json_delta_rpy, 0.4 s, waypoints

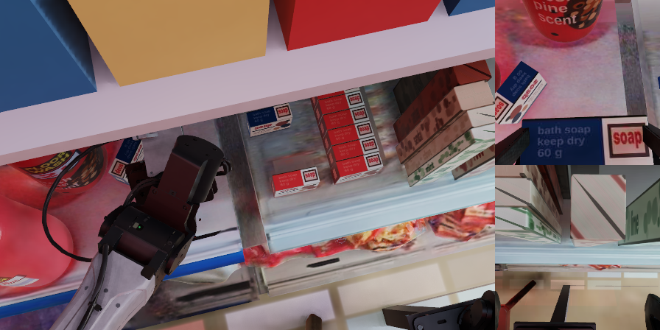R 192 -358 304, 44 0 -90, 0 -100 0, 98. L 346 105 141, 64 -2 -77, -1 -100 2, 68. Camera 130 41 885, 24 -6 -97, -23 -97 0

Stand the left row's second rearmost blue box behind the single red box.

{"right": {"position": {"x": -0.1, "y": 0.0, "z": 0.0}}, "left": {"position": {"x": 25.5, "y": -146.0, "z": -18.2}, "rotation": {"roll": 1.9, "pitch": 0.7, "yaw": 0.1}, "grip": 0.64}}
